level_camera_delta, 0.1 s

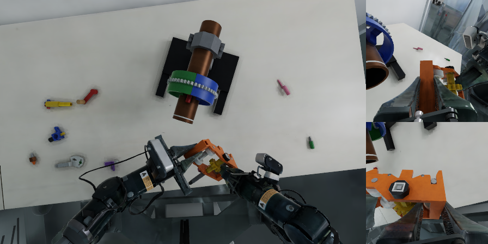R 121 536 -130, -47 84 26, 72 54 -44, 30. L 27 497 -66, 85 33 41, 51 -35 -78, 20. Camera 696, -1 100 2, 100 1 0

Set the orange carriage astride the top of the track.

R503502498498501499499 L501497500500500499480
